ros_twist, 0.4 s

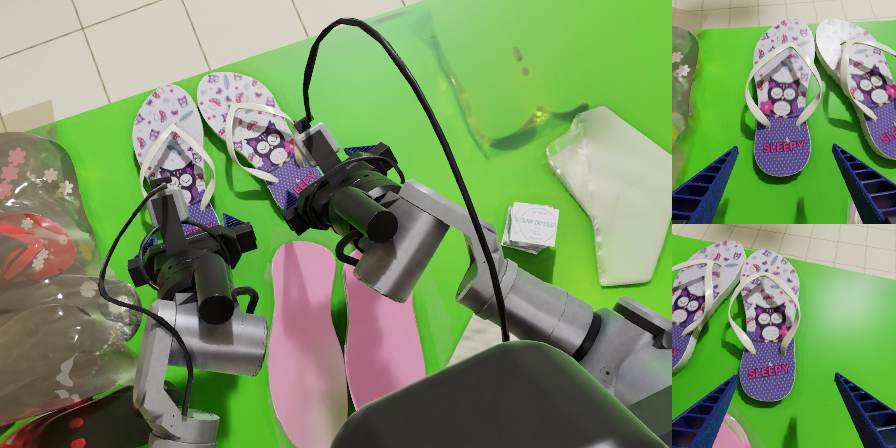R 458 -89 80, 65 13 -75, 21 -98 1, 97. L 458 101 81, 66 -8 -75, -12 -99 0, 96. Camera 149 29 1171, 21 -10 -97, -42 -91 0

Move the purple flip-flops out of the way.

right_twist: {linear: {x: 0.000, y: 0.014, z: -0.036}, angular: {x: 0.00, y: 0.03, z: 0.03}}
right_gripper: {position: 0.096}
left_twist: {linear: {x: 0.001, y: 0.000, z: -0.036}, angular: {x: -0.01, y: 0.02, z: 0.00}}
left_gripper: {position: 0.096}
